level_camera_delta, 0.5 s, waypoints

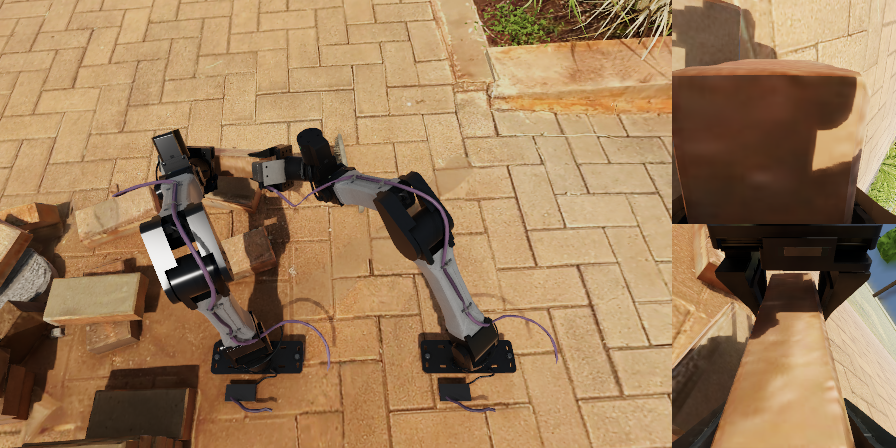R -216 804 593, -95 21 23, 0 -75 67, 51. L -335 818 616, -1 67 74, 4 -74 67, 50. Camera 966, -2 88 47, 100 2 0

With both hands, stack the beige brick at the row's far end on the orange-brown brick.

R498472508515502508459 L498465515513504505460
